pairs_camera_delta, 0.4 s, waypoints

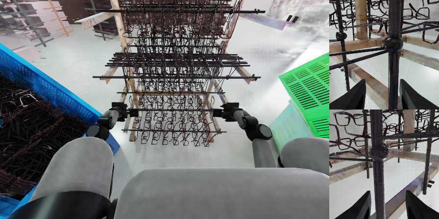R 341 0 684, -15 -17 97, 0 -99 -17, 34. L -228 -2 680, 15 -17 97, 0 99 17, 32. Base. Camera 974, 0 -70 -72

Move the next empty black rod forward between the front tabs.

R: position x=+4 y=+14 z=-72 rotation rx=-0.3 ry=+0.3 rz=+0.0 grip=+1 | L: position x=-4 y=+16 z=-70 rotation rx=-0.4 ry=-0.4 rz=+0.0 grip=+1 | base forward=+0 left=+0 turn_left=+0.0
